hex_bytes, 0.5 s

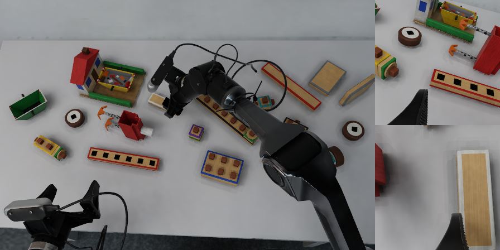R -86 798 444, -43 87 24, 47 -1 88, 50. L -289 705 176, 10 39 92, 97 -23 -1, 100. Camera 849, -5 91 41, 100 6 0

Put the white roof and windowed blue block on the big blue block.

8027FC7FE800800800811800800800800800800000
